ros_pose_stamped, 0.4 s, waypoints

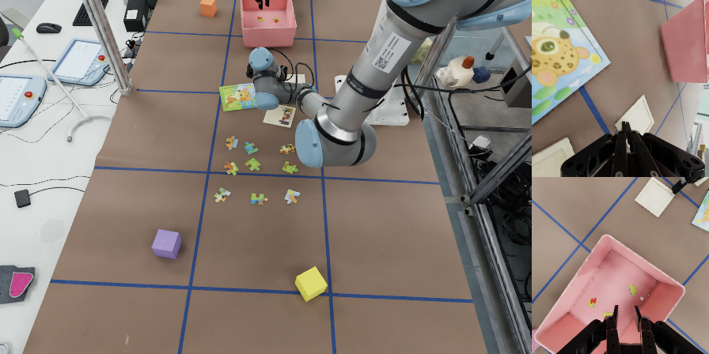R 439 -421 147, 0 0 -100, 77 64 0, 35. L 346 -33 24, -28 -51 -82, -38 -72 58, 5. Camera 397 1098 1017, 0 -57 -82, -100 -3 2
right_pose: {position: {x: 0.4391, y: -0.4207, z: 0.1472}, orientation: {x: -0.426, y: -0.905, z: 0.001, w: 0.000}}
right_gripper: {position: 0.0350}
left_pose: {position: {x: 0.3465, y: -0.0329, z: 0.0241}, orientation: {x: 0.925, y: -0.229, z: -0.079, w: 0.293}}
left_gripper: {position: 0.0051}

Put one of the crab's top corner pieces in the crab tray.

right_pose: {position: {x: 0.4592, y: -0.5391, z: 0.0686}, orientation: {x: -0.500, y: -0.866, z: 0.001, w: 0.000}}
right_gripper: {position: 0.0340}
left_gripper: {position: 0.0052}
